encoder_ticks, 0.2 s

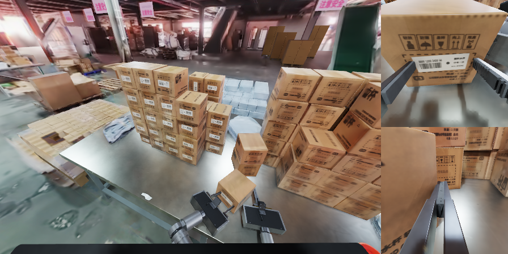R joints 77 -100 -74 -73 -15 -29 7, 504 -345 68, 98 -17 -6, -17 -98 -1, 0. L joints -77 -116 143 -75 23 23 4, 455 -178 74, 52 -75 -42, -82 -57 1, 78. Torso joints 651. Base. Head 0 36. Camera 141 -1 754, 81 0 -58, 0 -100 0
2925,905,1201,1217,1877,1717,2129,0,1177,723,3674,1195,2308,2313,2088,78,651,0,0,2048,2048,2457

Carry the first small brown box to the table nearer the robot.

2915,918,1193,1196,1877,1729,2142,0,1179,730,3684,1174,2303,2320,2093,76,651,0,0,2048,2048,2457
